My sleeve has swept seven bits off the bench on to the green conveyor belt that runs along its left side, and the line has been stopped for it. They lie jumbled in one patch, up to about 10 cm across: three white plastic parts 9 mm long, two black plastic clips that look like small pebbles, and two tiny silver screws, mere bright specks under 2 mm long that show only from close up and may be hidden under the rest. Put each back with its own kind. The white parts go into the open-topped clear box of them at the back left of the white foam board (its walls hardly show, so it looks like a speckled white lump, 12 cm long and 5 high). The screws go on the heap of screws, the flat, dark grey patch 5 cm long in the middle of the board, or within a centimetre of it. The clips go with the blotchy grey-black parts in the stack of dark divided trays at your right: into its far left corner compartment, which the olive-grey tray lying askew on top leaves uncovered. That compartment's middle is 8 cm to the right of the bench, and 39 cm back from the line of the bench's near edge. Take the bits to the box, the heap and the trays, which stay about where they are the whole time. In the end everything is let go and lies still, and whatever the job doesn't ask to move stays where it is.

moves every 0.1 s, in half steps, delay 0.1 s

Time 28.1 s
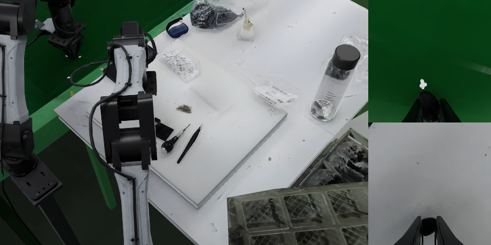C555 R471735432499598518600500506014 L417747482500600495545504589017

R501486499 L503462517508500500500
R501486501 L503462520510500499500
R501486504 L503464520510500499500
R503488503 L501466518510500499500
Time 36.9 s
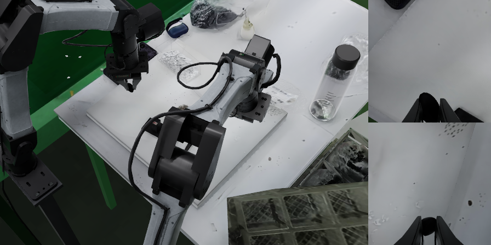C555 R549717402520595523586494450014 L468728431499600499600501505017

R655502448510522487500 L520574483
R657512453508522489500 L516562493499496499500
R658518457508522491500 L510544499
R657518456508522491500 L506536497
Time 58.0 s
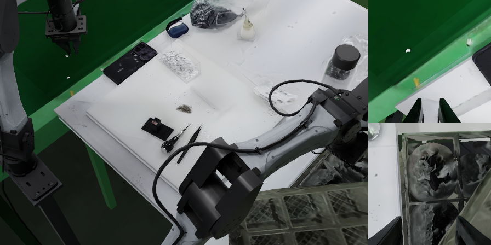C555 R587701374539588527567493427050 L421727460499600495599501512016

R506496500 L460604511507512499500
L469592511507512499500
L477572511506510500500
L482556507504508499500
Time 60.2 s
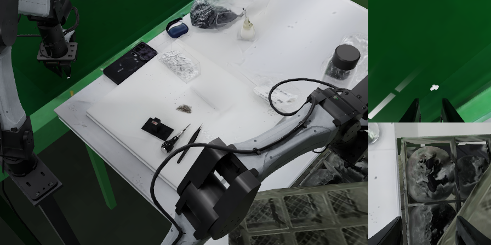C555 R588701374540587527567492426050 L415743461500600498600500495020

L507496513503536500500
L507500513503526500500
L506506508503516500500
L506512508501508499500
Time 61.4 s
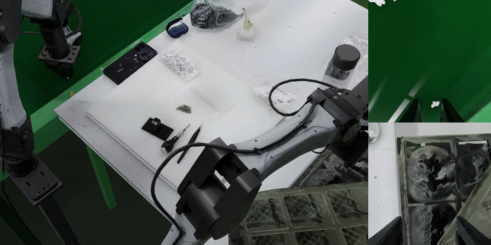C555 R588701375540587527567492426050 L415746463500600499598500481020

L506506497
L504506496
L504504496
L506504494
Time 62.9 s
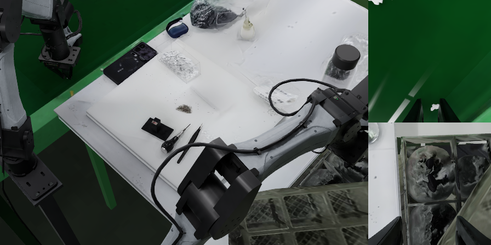C555 R588701375540587527567492426050 L415747463500600499598500481015

L501500499500500500495
L501500499500500500495
L501500499500500500495
L501500499500500500495
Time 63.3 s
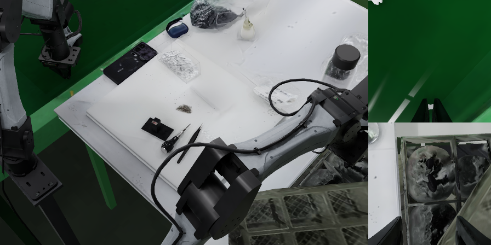C555 R588701375540587527567492426050 L415747463500600499598500481006

L501500499500500500495
L500500500500500500495
L501500499500500500495
L500490500500500500507
L500480500
L500472500
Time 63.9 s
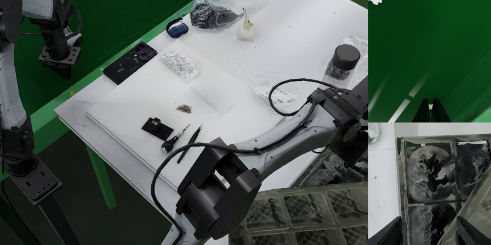C555 R588701375540587527567492426050 L415747463500600499598500481006

L501464499
L501466504
L500466511
L500468517507500499500
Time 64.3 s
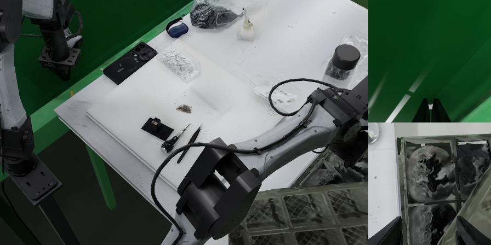C555 R588701375540587527567492426050 L415747460499600495598500480006

L501470518507500499500
L502470521508500500500
L502470521510500499500
L500474520510500499500
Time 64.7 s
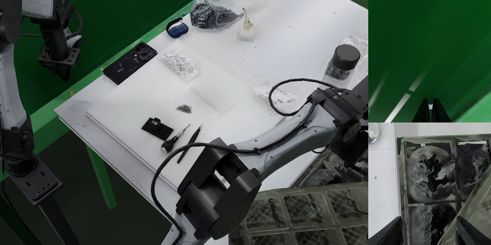C555 R588701375540587527567492426050 L415744461500600498598500480006

L500484511
L499496504
hold
hold
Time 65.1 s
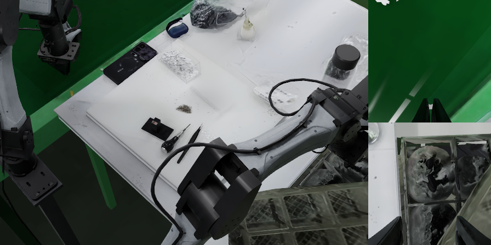C555 R588701375540587527567492426050 L415743462500600499598500480006

hold
L517474503504506499500
L537446506508512497500
L561418504510520496500
L579402500508526494500
L595406493501532496500
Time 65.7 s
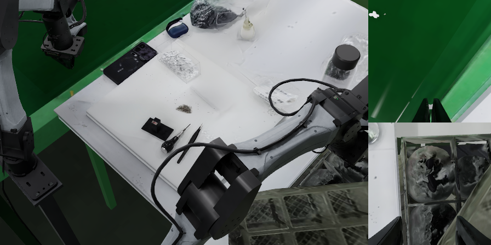C555 R588701375540587527567492426050 L425730465502600506595500470006

L605418483494534497500
L620440478490534499500
L631462478490532499500
L641502480490528501500
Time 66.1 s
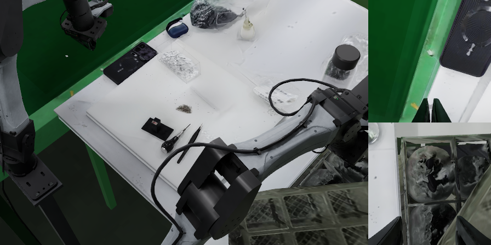C555 R588701375540587527567492426050 L447717465506599509587499450006

L646530484490526501500
L647542491493524501500
L650540502499522499500
L646522509506520494500
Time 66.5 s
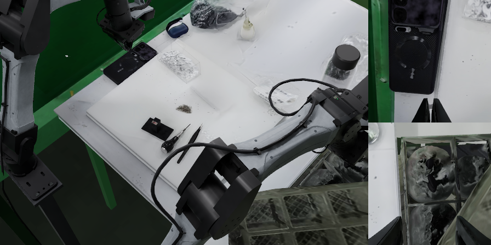C555 R588701375540587527567492426050 L472720464508599507576499436006

L641506514508520491500
L619498514511516491500
L599498517513514490500
L562526511507506493500
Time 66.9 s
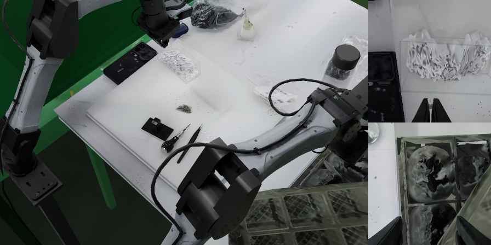C555 R588701375540587527567492426050 L492716466516598514569499427006

L541548510504500496500
L523562508
L514568508
L511558506
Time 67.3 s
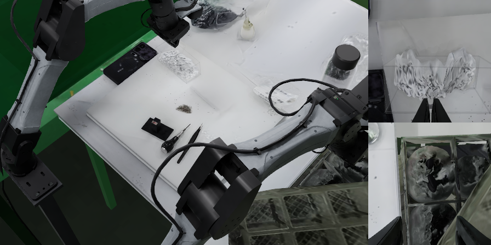C555 R588701375540587527567492426050 L495719466518597515568499427006

L511546506
L510538507
L507534504
L506536503
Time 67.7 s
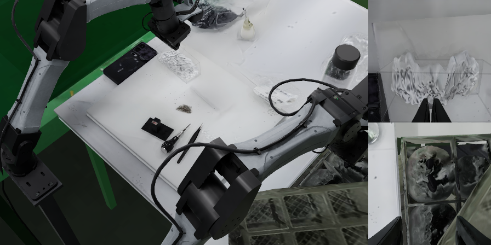C555 R588701375540587527567492426050 L496721467518597515568499427006

L503532500
L503522500
L500508500
hold
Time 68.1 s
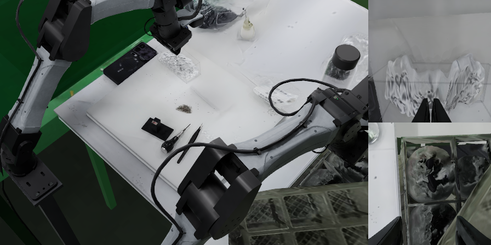C555 R588701375540587527567492426050 L496726467517598514569499428006

L499496501
L499494501
L500494500
L500494500
L500494500
L500494500
L500494500
L500496500
L500496500
L500494500
L500494500
L500494500
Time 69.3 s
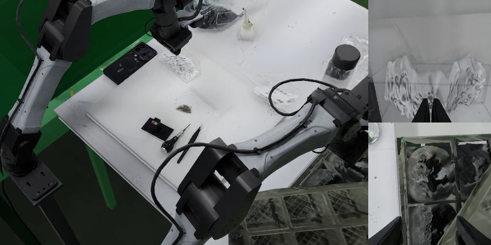C555 R588701375540587527567492426050 L496726467516598514569499428006

L501496501
L501494501
L501494501
L501496501
L501496501500500500514
L501496501500500500512
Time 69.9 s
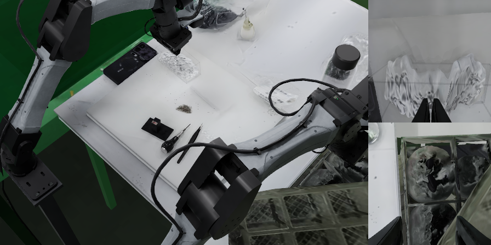C555 R588701375540587527567492426050 L496726467516598514569499428010

L501496501500500500507
hold
L497506497
L499506499
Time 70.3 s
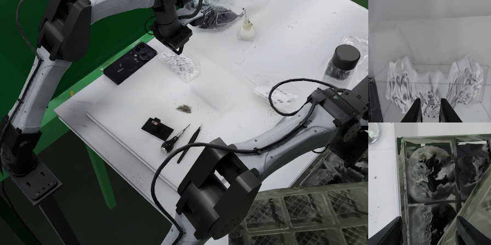C555 R588701375540587527567492426050 L496725467517597515569499428018

L494476503501500499500
L490446507503498497500
L472412514504500496500
L455384520506500494500
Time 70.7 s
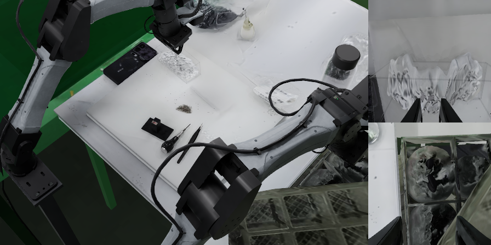C555 R588701375540587527567492426050 L495719468517597515569499428018

L411400524503510500500
L380422527501520504500
L350466523494534514500
L336506515489546520500
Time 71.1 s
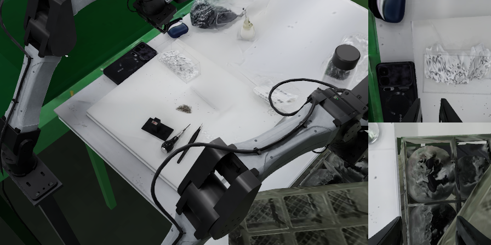C555 R588701375540587527567492426050 L480708474516597518567502426018

L333526509483554523500
L336528506482560521500
L342514506485564518500
L344506503486566514500
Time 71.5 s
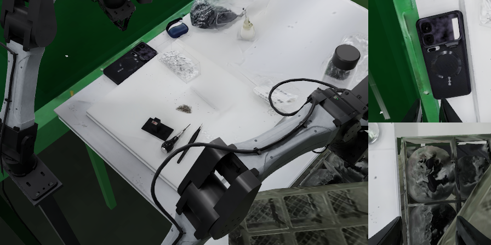C555 R588701375540587527567492426050 L449713480505600506548502412018

L347512501486566514500
L350522501489566514500
L368562499490554510500
L384596498489540506500
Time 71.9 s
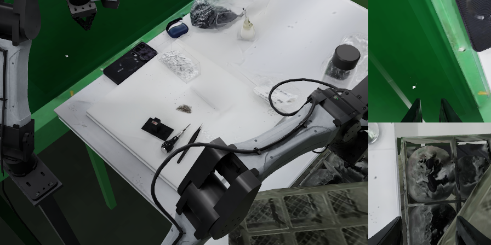C555 R588701375540587527567492426050 L427718481500600499528499404018

L414612505496528501500
L435614514501522499500
L456604519506518497500
L466594520504514496500
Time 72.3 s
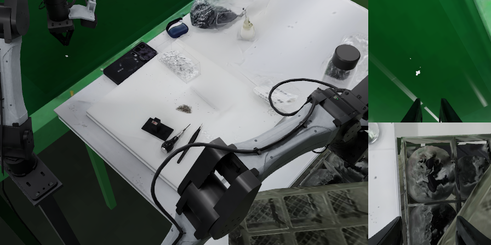C555 R588701375540587527567492426050 L414733481498600496520497402018

L475568517506510497500
L483550514506508497500
L492534506503506497500
L497526497499506496500
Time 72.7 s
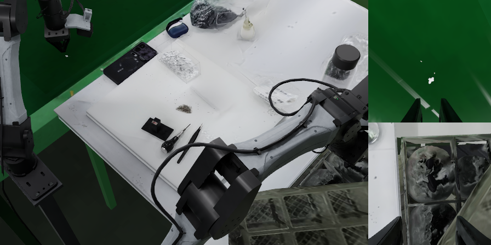C555 R588701375540587527567492426050 L410740484499600501517501401018

L497524492494504497500
L496524487494502497500
L497524486492502497500
L499524484492502497500
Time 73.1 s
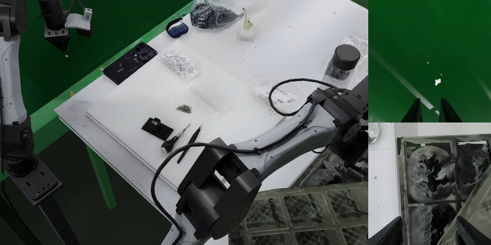C555 R588701375540587527567492426050 L410741485499600502515502401018

L499520484492502497500
L501512487494502497500
L503504494
L504500499
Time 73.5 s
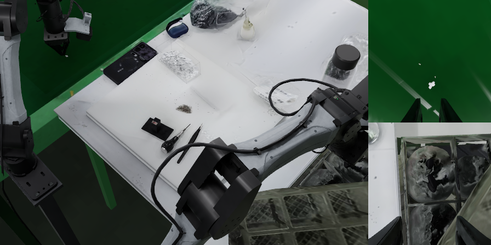C555 R588701375540587527567492426050 L410743483499600499515499401018

hold
hold
hold
hold
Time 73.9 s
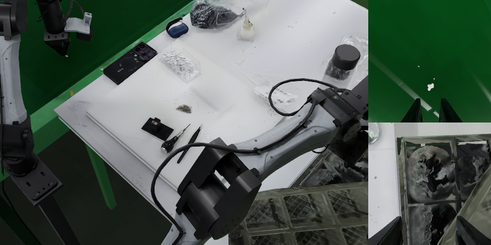C555 R588701375540587527567492426050 L410743483500600499514499401018

L503500500
L503500500
L506502500
L507502501
L507508501
L506512503
L506516503
L504514504
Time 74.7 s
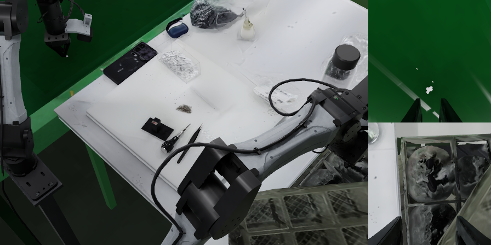C555 R588701375540587527567492426050 L410744483500600498514498401018

L506514503
L506516503
L506514503
L506510503
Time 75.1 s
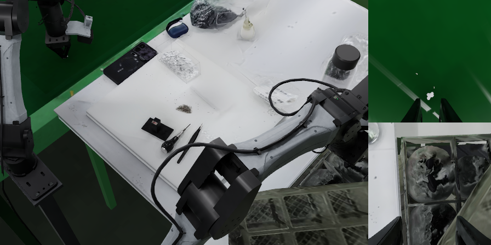C555 R588701375540587527567492426050 L410746483500600498514498401018

L504508504
L506506503
L504506501
L504506501
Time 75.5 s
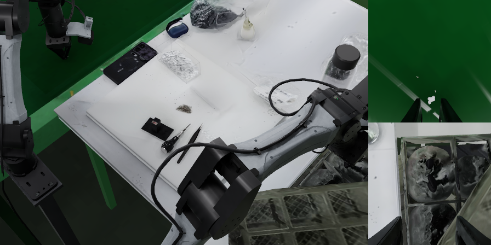C555 R588701375540587527567492426050 L410747483500600498514498401018

L504506501
L504504501
L504504501
L504504501
L504504501
L504504501
L504504501
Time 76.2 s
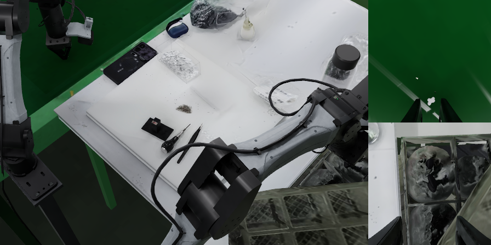C555 R588701375540587527567492426050 L410747483500600498515498401017

L504504501
L504504501501500501495
L504504501501500501495
L504504499500500500494
L503504497500500500495
L504502496499500499495
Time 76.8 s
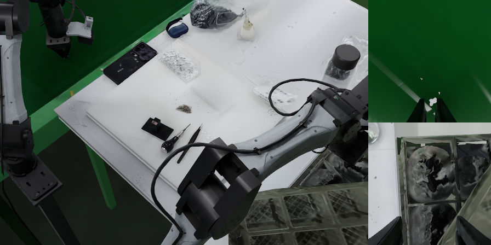C555 R588701375540587527567492426050 L410747484499600500515500401007

L504502493497500500495
L503502492497500500495
L501502493
L501502493
